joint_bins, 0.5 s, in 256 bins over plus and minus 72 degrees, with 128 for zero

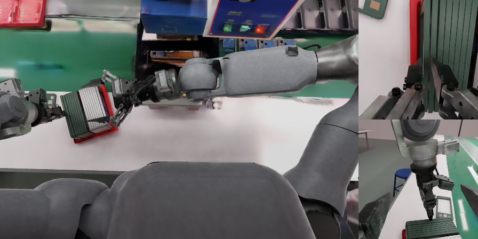R joints -142 -63 101 118 79 9 -8, 248 269 304, -19 97 -16, 96 22 16, 87. L joints 69 59 10 -130 -148 15 -1, 256 434 93, 18 2 -98, 34 -94 4, 14. Camera 110 24 880, 18 0 -98, 2 -100 0

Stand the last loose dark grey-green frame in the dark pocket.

128 128 128 128 128 128 128 255 125 134 125 127 125 133 126 49
